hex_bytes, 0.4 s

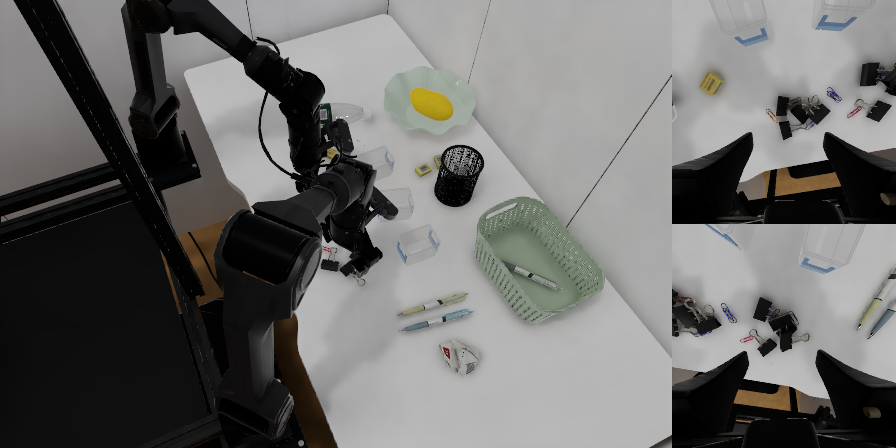R 15 808 462, -1 100 0, 62 0 -79, 86. L -60 805 628, -1 100 0, 17 0 -98, 86. Camera 883, -1 84 54, 100 1 0

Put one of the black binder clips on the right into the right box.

7FE800805800800800269800800800800800800274
